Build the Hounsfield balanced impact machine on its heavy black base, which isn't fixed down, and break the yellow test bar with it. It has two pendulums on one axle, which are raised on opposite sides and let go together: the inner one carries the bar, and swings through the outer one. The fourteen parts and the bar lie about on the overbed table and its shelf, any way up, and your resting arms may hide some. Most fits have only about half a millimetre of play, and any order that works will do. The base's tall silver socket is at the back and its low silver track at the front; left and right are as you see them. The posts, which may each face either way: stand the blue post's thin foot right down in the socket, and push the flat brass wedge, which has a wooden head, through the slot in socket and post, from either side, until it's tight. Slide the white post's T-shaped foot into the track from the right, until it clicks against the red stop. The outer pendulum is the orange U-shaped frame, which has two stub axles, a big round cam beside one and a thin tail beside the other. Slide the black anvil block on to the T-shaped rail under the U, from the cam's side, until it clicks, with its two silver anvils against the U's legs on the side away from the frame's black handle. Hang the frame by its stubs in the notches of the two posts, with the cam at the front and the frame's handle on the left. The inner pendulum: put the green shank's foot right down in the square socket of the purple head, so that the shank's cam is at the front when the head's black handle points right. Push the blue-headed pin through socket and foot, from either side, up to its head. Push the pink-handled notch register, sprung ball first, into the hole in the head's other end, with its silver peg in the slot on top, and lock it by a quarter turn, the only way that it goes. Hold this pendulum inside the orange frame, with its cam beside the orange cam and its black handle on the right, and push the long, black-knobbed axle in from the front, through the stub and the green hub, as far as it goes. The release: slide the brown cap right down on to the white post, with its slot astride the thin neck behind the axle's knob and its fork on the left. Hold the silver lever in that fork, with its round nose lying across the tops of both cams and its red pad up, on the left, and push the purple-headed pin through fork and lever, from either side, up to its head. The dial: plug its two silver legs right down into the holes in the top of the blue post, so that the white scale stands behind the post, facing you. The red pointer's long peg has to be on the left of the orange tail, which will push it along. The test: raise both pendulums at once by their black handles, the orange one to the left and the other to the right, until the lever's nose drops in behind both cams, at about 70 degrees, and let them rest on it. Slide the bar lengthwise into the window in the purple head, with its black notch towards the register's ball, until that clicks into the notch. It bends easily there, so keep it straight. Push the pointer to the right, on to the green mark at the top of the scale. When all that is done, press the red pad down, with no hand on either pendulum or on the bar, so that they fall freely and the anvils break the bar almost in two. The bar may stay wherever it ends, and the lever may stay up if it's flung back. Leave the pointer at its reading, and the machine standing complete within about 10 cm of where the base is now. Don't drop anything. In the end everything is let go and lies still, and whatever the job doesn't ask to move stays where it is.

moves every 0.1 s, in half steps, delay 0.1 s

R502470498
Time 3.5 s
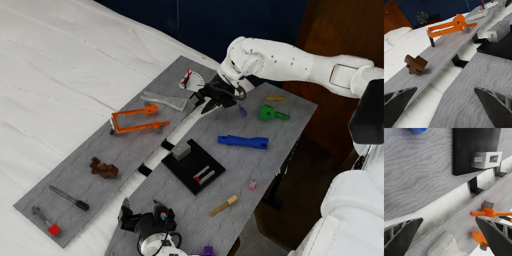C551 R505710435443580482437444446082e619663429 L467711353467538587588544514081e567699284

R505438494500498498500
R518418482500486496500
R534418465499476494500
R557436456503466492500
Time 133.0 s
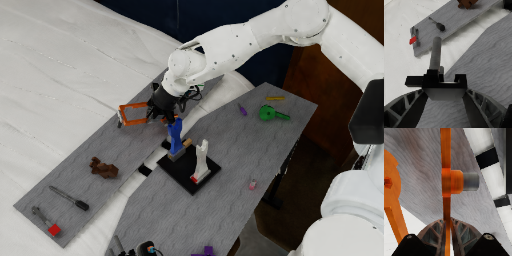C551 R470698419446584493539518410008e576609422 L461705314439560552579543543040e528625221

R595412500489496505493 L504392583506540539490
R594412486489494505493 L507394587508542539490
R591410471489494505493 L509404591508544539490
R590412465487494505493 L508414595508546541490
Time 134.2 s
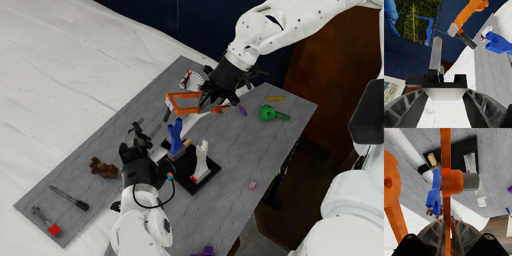C551 R507668399446580474547503412008e616591430 L469659377491511599526596491040e505635243

R496494498 L510448620499538546490e443544605
R496494498 L506460619499534544490
R496494498 L510488620495532544490
R496496500 L507498623493530546490
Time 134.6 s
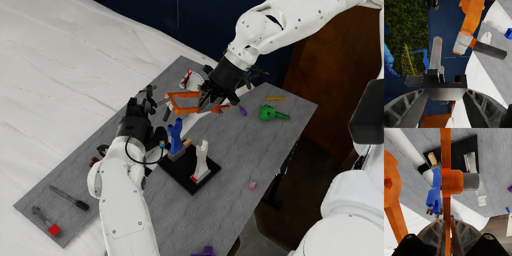C551 R506668398445579474547503412008e616591430 L473653402515515598489598486040e494640264

L510512594492524537490
L513512566493516531490e492504578
L510510521496508518490e499508526
L515500495501504506490
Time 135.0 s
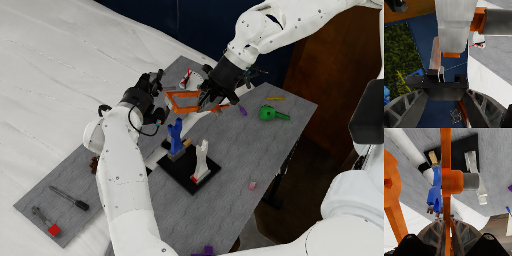C551 R506667398445579474547503412008e616591430 L476656416523525594467593484040e491641281

L503502488
L499498494
L496496498
L496496498
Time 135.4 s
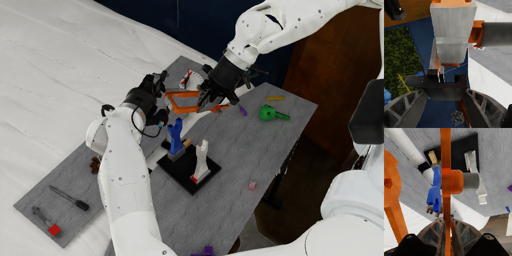C551 R506667398445579473547503412008e616591430 L478656415524525594465592485040e491641280

L496498498
L496498498
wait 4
L504502498
L509504495
L511508493498500498490
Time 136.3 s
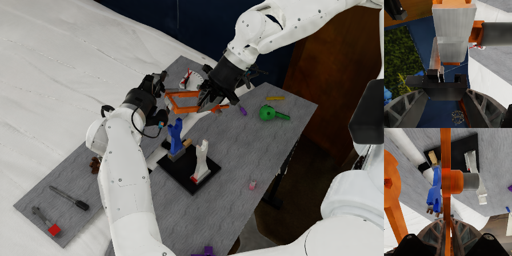C551 R506667398445579473547503412008e616591430 L478656414523524594465592485040e491642280

L511508493
L513508495
L508508497
L504506498
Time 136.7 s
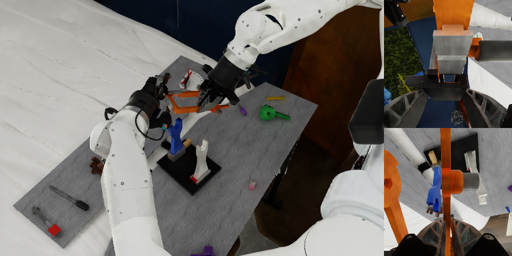C551 R506667398445579473547503412008e616591430 L480657413524525594465593484040e491642278

L500504498
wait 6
L502500496
L507500491
L505500490
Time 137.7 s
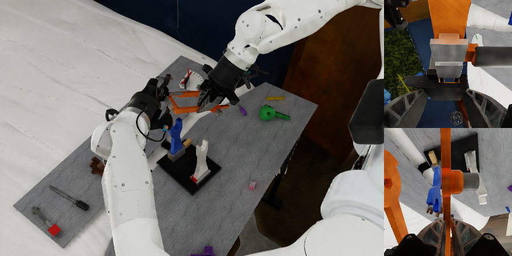C551 R506667398445579473547503412008e616591430 L481658412524525594465592484040e491642277

L505502490
L505500490
L505500492
hold
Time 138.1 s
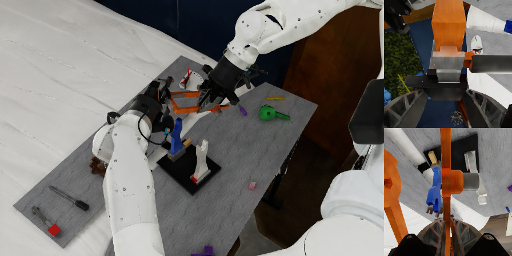C551 R506667398445579473547503412008e616591430 L481658410524525594466593484040e492642275

hold
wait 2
L505500490
L510500481
L513500475
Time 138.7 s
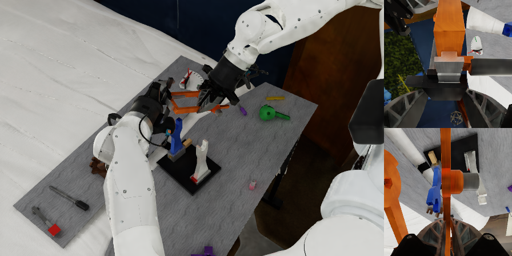C551 R506667398445579473547503412008e616591430 L483658408524525594466593484040e492642273

L513500475
L507500487
L507500489500498500490
L510500485
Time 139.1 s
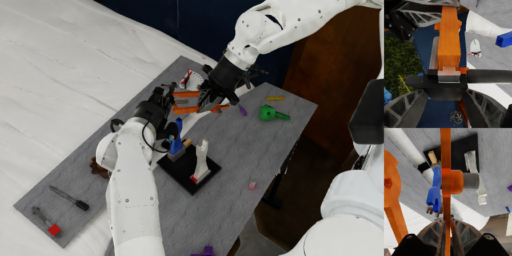C551 R506667398445579473547503412008e616591430 L484658405523525594466593484040e493641269

L510500483
L505500492
L505500492
L507500491
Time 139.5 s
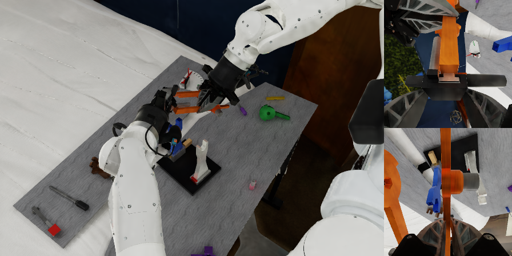C551 R506667398445579473547503412008e616591430 L485658403523525594466593484040e493641266

L507500489
L507500489
L505500492
L502500496
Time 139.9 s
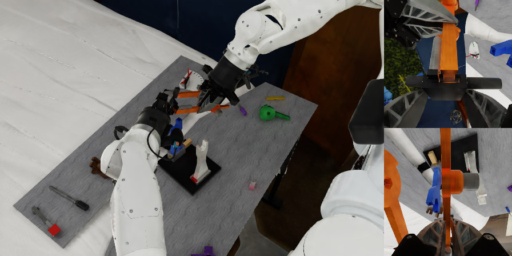C551 R506667398445579473547503412008e616591430 L486658400522525594466592484040e494641264

hold
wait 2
L502500500500500500514
L502500500500500500510
L502500500500500500509
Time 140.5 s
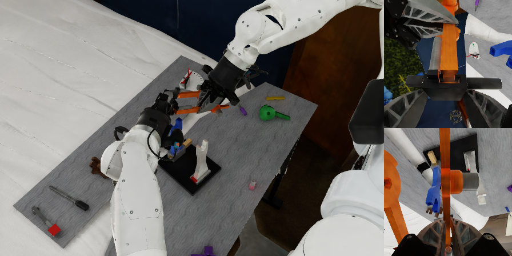C551 R506667399445579474546503412008e616591430 L487658400523525594466593484049e494641264

R505502494
R505502494
hold
hold
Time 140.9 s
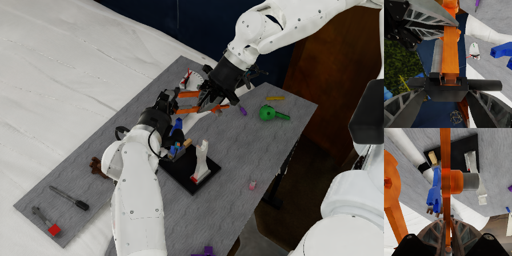C551 R506667398445579474547503412008e616591430 L487658400523525594466593484049e494641263

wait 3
L494494477
L489488455
L497490449511504495500
L510498457523510488500
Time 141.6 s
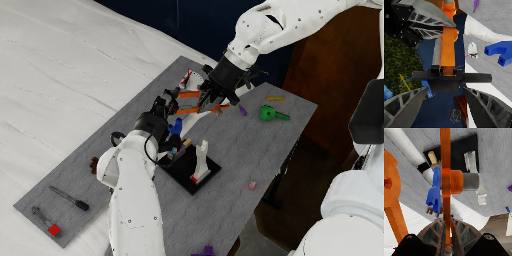C551 R506667398445579473547503412008e616591430 L485655393524521595467594488049e496641259

L520518466532516483488
L521524472536518480488
R497488494484506496493 L526530479539520476485
R491478487466512495493 L532530481541522474491
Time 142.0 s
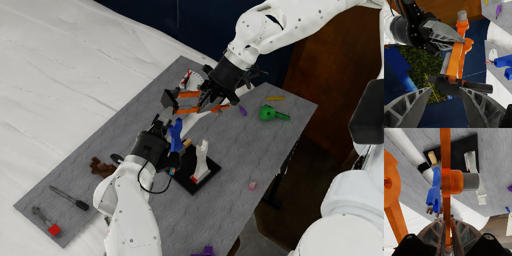C551 R506667397446579471546498411008e616592430 L490657387537490593480596518034e498648258

R485470486454516493493 L528530485534518477495
R488470485451518491493 L521526488526514483500e511556533
R486466484449518491493 L513516495513506491500e508534519
R488466483449518491493 L504506500
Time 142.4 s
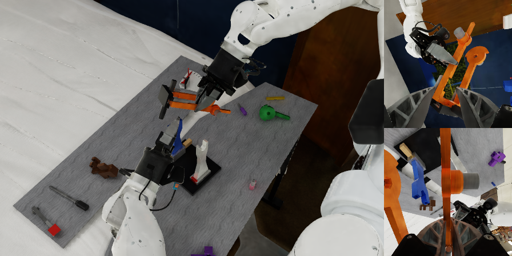C551 R504660394445568452534465413008e616595432 L494662384543469585494593537030e499657263

R488468485449518491493
R488468483447518490493
R488468483447518489493
R488468481447516489493
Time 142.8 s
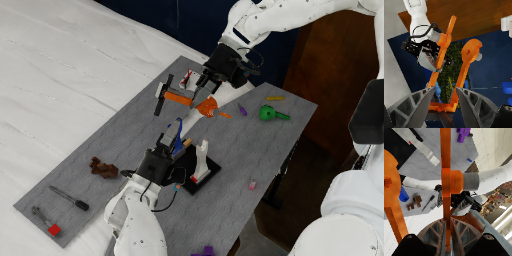C551 R501653390442551436519433429008e615599433 L494662384543468585494593538030e499658264

R488466481449516491493
R488468483449518491493
R489474485457514492493
R493480487464510494493
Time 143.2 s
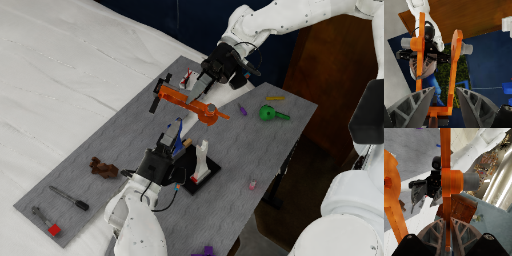C551 R499646387437531429507411455008e615602435 L494662384543468585494592538030e499658264

R497488492480506498493
R500496496494502499493
hold
R500496498
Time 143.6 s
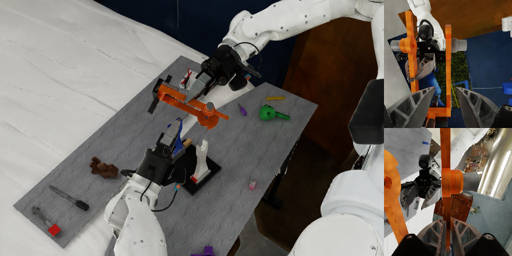C551 R498645386435527429505408461008e616603435 L494662384543468585494592538030e499658264

R500496498
R498496498
R498496498
hold
hold
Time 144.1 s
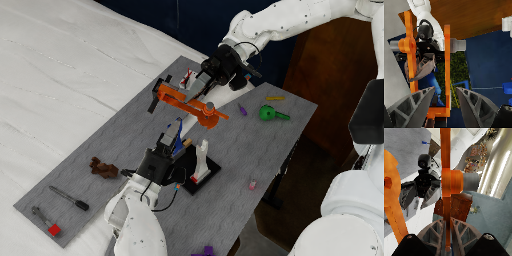C551 R498645386435526429505408462008e616603435 L494662384543468585494592538030e499658264

hold
L509496515500500498493
L515492530500500498493
L524486539500500498492
L522484540502500498495
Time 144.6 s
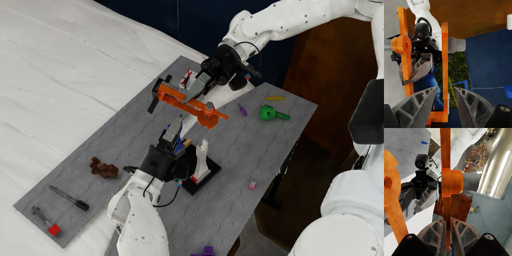C551 R498644386435526428505408462008e615603435 L496661388542468585495593537023e499658266

L519486530
L514490524
L505494513
L504494504
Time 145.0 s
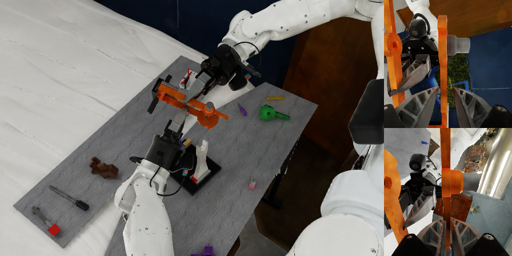C551 R498644386435526428505408462008e615603435 L499659394542467585496592538020e499659269

hold
hold
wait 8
L500498500498500502480
L500498500498500502480
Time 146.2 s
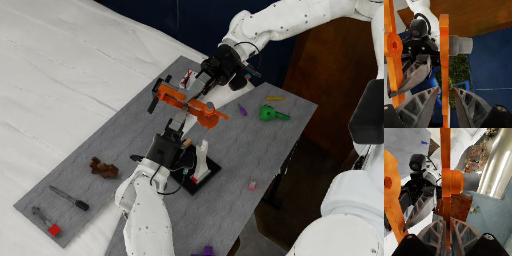C551 R498644386435526429505408462008e615603435 L499658394542468585495593538008e499659269

L498500498500500500492
L500502498500500500492
L500502500500500500492
hold
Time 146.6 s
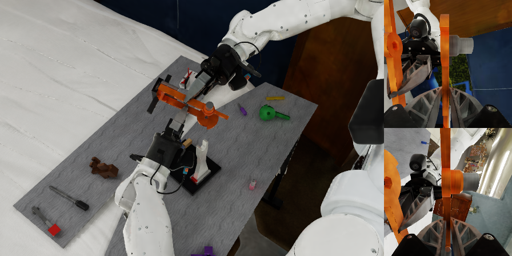C551 R498644386435526428505408462008e615603435 L499658394542468585495592538008e499659269

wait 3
R502502502500500500514
R502502502500500500511
R500500500500500500508
L502494500
L500494500
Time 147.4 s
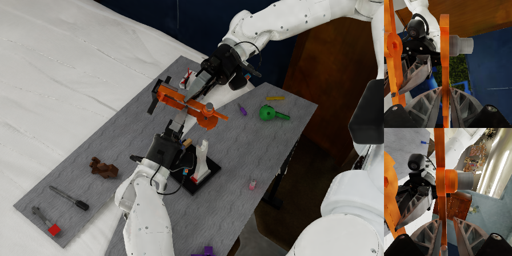C551 R498644386435526428505408462018e616603435 L499659394542468585495593537008e499659269

L500494500
L500496500
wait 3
R511498511
R520494522
R527486533
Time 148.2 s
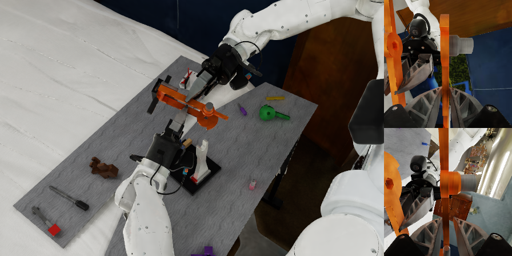C551 R500644387436527428505408462018e618603435 L499659394542468585495593538008e499659269

R528484537
R525486533
R519488528
R511492515 L488504479483490490492
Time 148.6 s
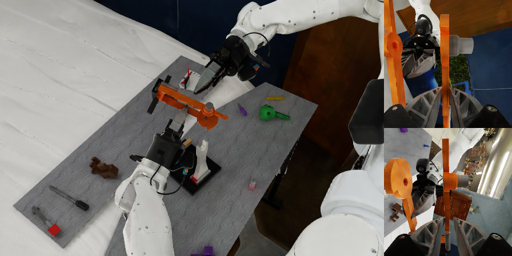C551 R505642393436527428505408462018e623604435 L499659394542468585495593538008e499658266

R503494508 L474510459468480479492
L468516440458478474492
L474520439453478469492
L477524445451480467492
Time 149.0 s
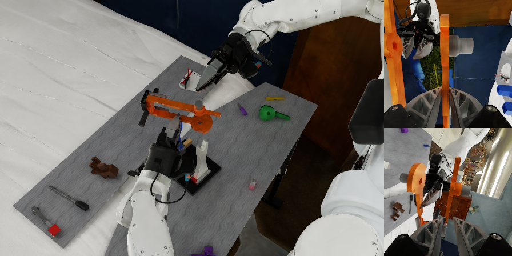C551 R505642394436526428505408462018e624604435 L492662384523488597511599510008e502650252

L487526454453486465492
L492528463454490463492
L493530469454492461492
L495530473456496457492
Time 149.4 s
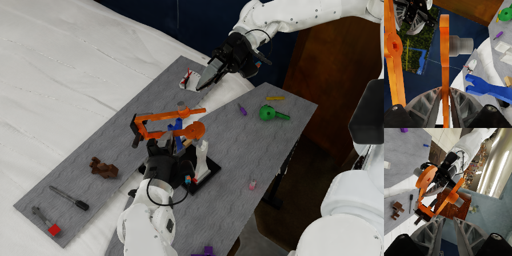C551 R506641394435526428505408462018e624604435 L489668377515517597539590478008e505641242

L495530473458500455492
L493532473461504454492
L489530475465504452492e490514517
L492532479469508451492e483524528
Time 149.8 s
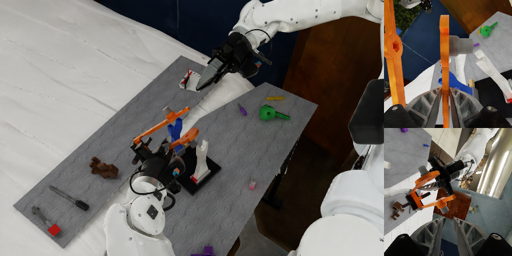C551 R506641394435526428505408462018e624604435 L489675371527538588565561454008e504639243

L494534481473512447492
L501542490477516445492
Re496490498 L506546499484518444492
Re496488498 L517550510487518448492
